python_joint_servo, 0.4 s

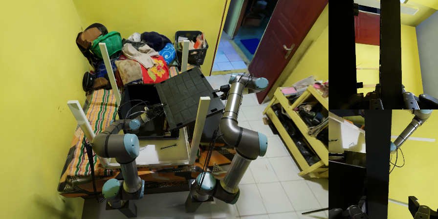R joints -117 -112 -56 -150 154 -56, 514 -445 505, 11 95 -30, -6 30 95, 72. L joints -93 -104 -115 263 -29 226, 553 -86 372, 31 -88 35, -5 35 93, 32. Camera -314 -10 1328, 65 -5 -76, -7 -100 0
right.servo_j([-2.039, -1.955, -0.976, -2.619, 2.685, -0.983])
right.gripper.move(0.072)
left.servo_j([-1.617, -1.811, -2.008, 4.596, -0.514, 3.937])
left.gripper.move(0.032)

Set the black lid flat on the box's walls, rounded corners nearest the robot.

right.servo_j([-2.103, -2.058, -0.780, -2.790, 2.636, -1.071])
right.gripper.move(0.080)
left.servo_j([-1.557, -1.639, -1.991, 4.118, -0.442, 4.182])
left.gripper.move(0.000)
